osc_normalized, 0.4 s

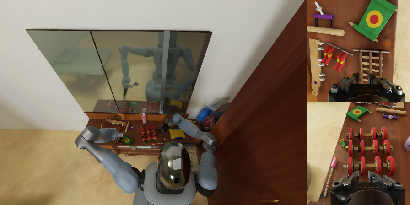R 534 47 87, -10 61 -79, 99 16 0, 23. L 466 523 85, 34 23 -91, -94 4 -34, 21. Camera -124 76 1340, 66 2 -75, 3 -100 0

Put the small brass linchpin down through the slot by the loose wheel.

[0.000, 0.000, 0.000, 0.000, 0.000, 0.000, 0.58, -0.089, 0.527, -0.138, 0.364, 0.174, -0.448, 0.61]
